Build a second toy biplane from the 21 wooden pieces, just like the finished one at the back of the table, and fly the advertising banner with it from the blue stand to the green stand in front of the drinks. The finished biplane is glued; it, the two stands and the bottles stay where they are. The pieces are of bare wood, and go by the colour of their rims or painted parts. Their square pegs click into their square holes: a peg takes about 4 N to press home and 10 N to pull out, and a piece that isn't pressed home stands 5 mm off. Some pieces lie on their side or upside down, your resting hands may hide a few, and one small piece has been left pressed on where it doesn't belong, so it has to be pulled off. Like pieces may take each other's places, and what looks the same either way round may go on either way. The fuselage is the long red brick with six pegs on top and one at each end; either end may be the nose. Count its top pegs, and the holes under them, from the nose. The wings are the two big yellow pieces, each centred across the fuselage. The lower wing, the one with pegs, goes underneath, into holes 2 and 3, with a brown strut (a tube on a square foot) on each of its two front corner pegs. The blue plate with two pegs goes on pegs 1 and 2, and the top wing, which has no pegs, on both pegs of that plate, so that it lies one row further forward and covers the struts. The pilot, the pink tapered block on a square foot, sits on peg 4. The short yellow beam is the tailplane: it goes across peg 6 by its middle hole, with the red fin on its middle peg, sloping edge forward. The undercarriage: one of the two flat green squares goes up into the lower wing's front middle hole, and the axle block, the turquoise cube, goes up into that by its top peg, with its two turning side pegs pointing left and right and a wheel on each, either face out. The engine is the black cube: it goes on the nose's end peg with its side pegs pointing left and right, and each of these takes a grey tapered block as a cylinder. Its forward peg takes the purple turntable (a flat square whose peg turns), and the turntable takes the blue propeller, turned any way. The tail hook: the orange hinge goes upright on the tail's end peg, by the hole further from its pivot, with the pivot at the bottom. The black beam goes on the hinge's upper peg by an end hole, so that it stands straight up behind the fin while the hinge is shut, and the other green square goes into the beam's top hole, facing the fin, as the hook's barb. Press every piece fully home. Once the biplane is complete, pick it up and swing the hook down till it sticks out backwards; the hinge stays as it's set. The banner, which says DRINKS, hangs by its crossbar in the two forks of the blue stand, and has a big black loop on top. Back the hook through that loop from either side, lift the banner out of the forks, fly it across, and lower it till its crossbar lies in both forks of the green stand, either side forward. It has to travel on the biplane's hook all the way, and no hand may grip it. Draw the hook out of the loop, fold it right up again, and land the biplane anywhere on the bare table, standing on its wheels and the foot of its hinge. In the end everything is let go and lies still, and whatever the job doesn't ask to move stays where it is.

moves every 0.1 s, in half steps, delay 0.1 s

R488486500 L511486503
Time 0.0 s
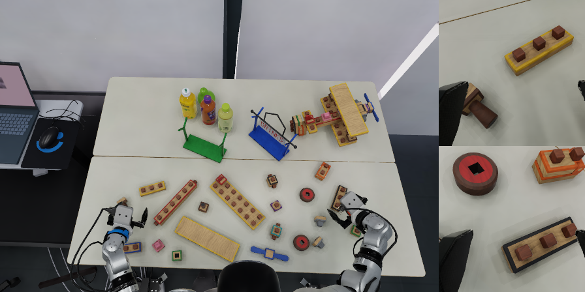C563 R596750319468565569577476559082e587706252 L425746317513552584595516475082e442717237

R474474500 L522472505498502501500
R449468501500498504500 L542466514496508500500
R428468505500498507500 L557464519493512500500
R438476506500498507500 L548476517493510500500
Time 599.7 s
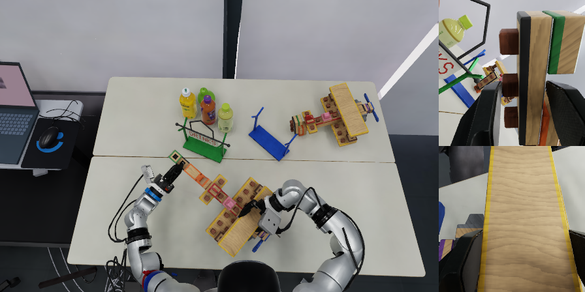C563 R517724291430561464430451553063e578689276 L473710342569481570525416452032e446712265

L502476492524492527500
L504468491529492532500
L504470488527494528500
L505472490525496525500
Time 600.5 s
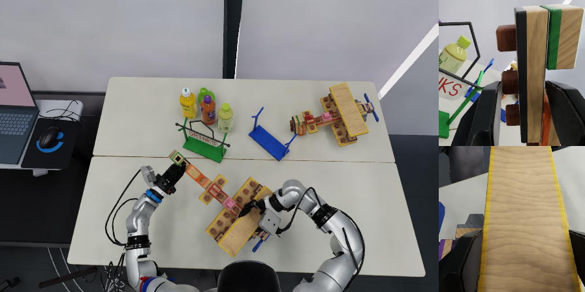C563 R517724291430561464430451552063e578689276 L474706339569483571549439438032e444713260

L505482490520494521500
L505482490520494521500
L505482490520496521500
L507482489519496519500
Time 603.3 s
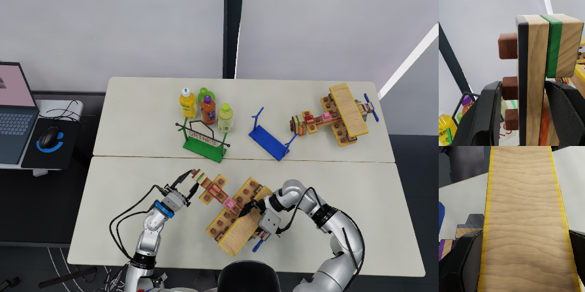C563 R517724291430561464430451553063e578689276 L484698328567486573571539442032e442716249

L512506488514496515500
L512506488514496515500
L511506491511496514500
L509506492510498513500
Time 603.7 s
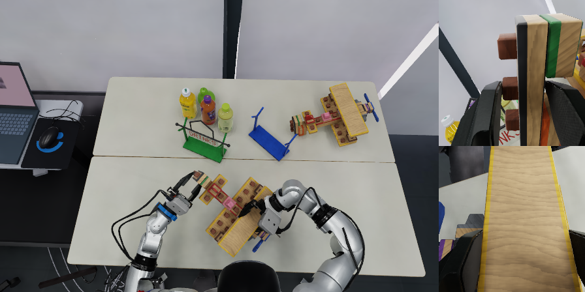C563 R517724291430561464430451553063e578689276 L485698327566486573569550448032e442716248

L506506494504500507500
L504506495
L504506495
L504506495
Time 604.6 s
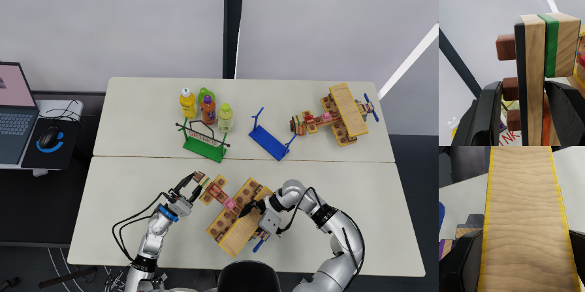C563 R517724291430561463430452552063e578689276 L486699327566486574568554450032e442717248

hold
L500500500500500500505
L498498501500500500505
L485502488
L471506476
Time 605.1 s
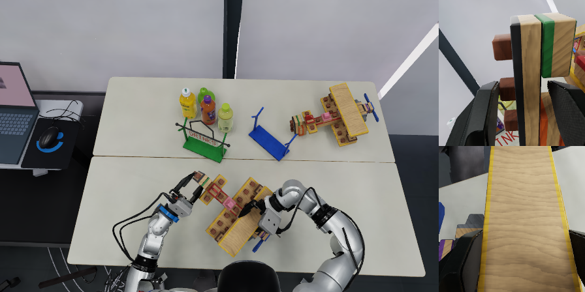C563 R517724291430561464430451552063e578689276 L486699326566486574567554450036e442717247

R503498501497502499490 L463508467
R506496501494508499490 L462504465500500500500
R513498494483516496490 L462502469494504499500
R514498492475526494490 L468508471487510501500
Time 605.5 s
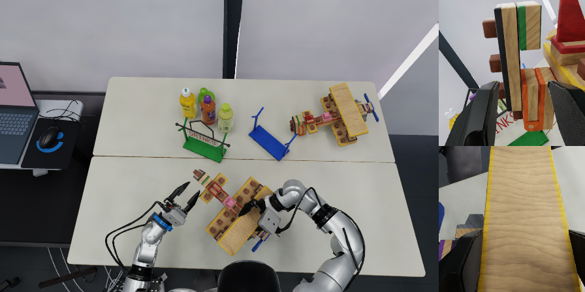C563 R517724292428561465432452556063e578688276 L481703320568490573565554447037e441716241

R512496488469530496490e521478480 L475514478481514500500
R512498488466532495490e521478480 L478518483478514499500
R513498490466532495490 L484520489476514499500
R512498493466532495490 L485524491476514499500
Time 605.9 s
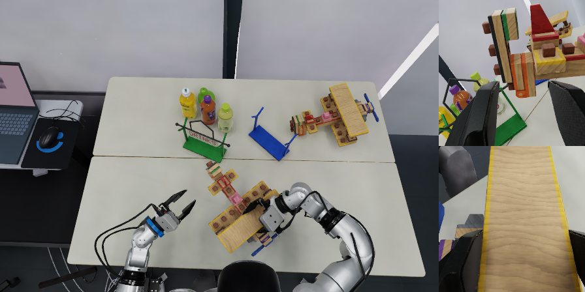C563 R518722291423557471445463575063e582685273 L479707314576499565558549434037e438712237

R517498497466530495490 L488528496473512498500
R519498500466530495490 L489530497473512498500
R522496505466530495490 L493530497473512498500
R523498507466530495490 L494528499475512497500
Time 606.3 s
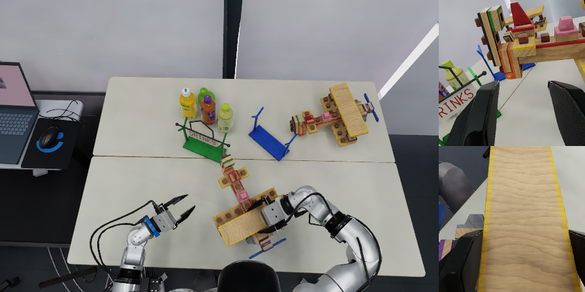C563 R520721292419554478461479590063e584683270 L479712311582509556549538422037e437710238

R525498510466532495490 L496528500475510494500
R527498514467532497490 L497530502475510494500
R529502517467532497490 L497530502476510496500
R528504518466530498490 L497528502475510497500
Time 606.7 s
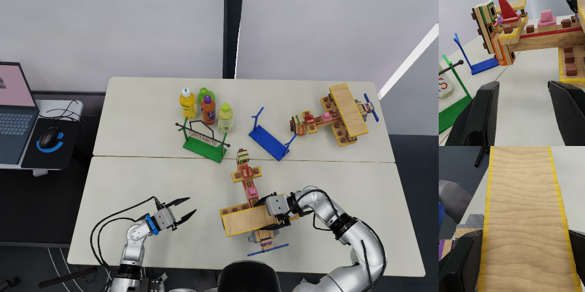C563 R523720295416553485481496598063e586681268 L481718310587515547542526413037e437709241

R530508522467530497490 L494526501476508496500
R527510521469528496490 L494522501478506495500
R522508512476520496490 L493516504485502495500
R516512507483512499490 L493510504490500495500
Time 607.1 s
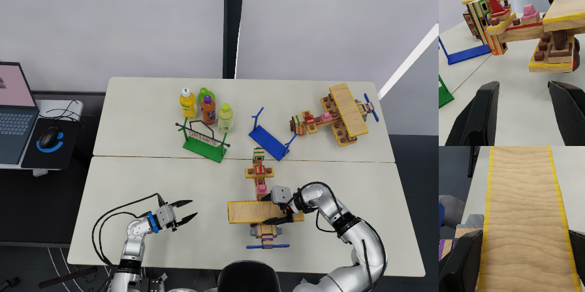C563 R526721300416553494501513599063e586681268 L481723308591519538536514408037e437709244

R510512501487506501490 L493504507492498495500
R509514499488504500490 L493502507493498497500
R510516496488502500490 L491500508495498496500
R510516496488502500490 L491502508495498496500
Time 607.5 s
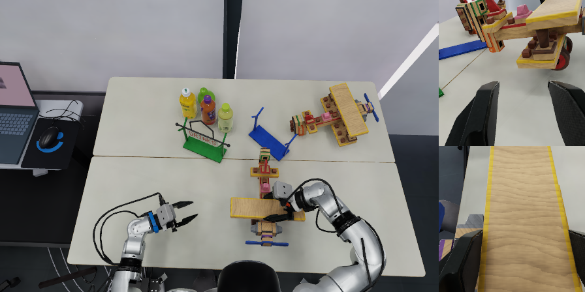C563 R527723302416554497508518598063e585682268 L482725307592520535533509406037e437709245

R508516497488504500490 L491500508495498496500
R507510496491502501490 L493498507
R505506492492498503490 L493496507
R503502489494496501490 L492494510
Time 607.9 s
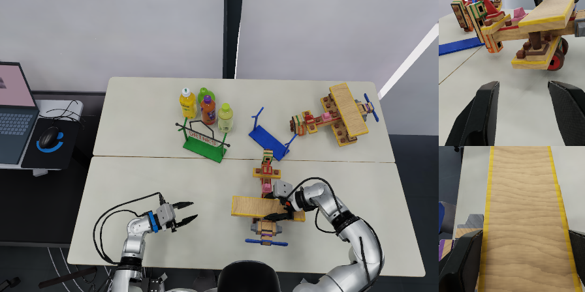C563 R528725304416554499512521597063e585683269 L482726307592521533532507405037e437710245

R502500487495494503490 L492494510
R503498486495494503490 L492494510
R504498488497494502490 L495494508
R504498491 L496496505
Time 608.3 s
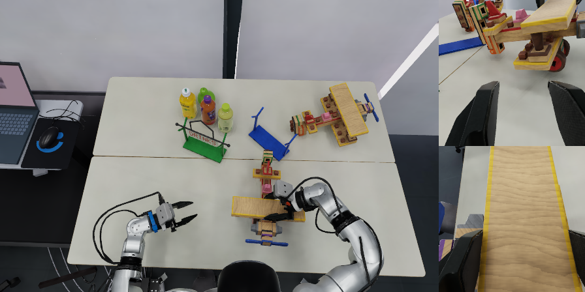C563 R528725303416554497511522597063e585683269 L481726307592520533533506406037e437710245

R502500496 L498496504
L498498504
hold
hold
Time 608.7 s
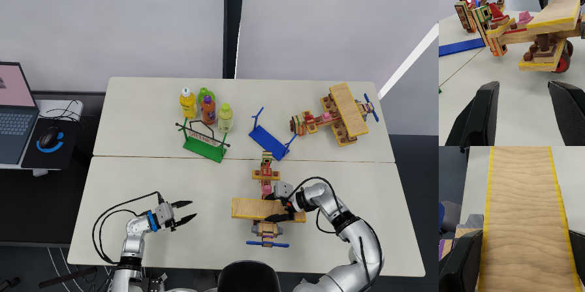C563 R528725302415553496510523597063e585683269 L481725308592520534533506406037e437710245

hold
hold
R502512499
R502520499
R500526500
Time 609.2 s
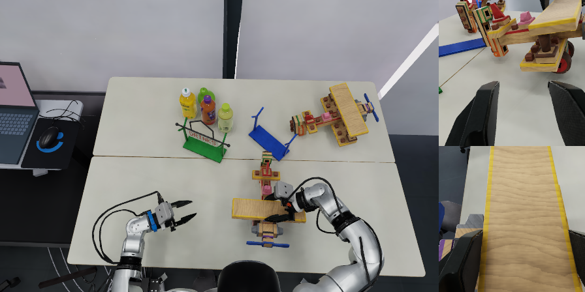C563 R529726302415553496510523597063e585683269 L481725308592519534534506406037e437710246

R498516501
R498512501
R499514503
R498514501
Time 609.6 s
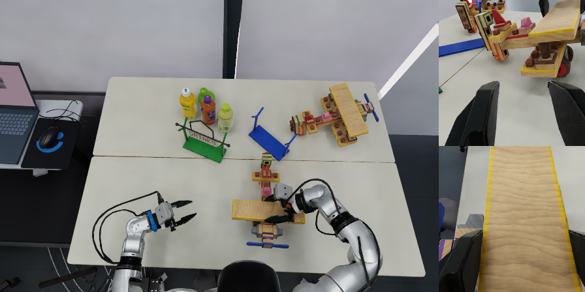C563 R529728302415553496509523597063e585685269 L481725308592519534534506406037e437710246

R498516501
R498516501
R498514501
R500512500
